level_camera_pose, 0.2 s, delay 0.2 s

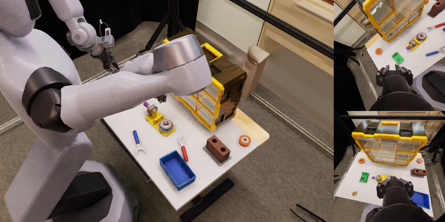R -9 888 768, 34 86 37, 74 0 -67, 0. L -236 932 995, 30 91 27, 4 27 -96, 28. Camera 1128, 0 78 63, 100 0 0
R498722442534586537574500433000 L441733499530591527504527404028

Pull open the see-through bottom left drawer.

R500721456541579546574500433000 L446737497540586532492538408028
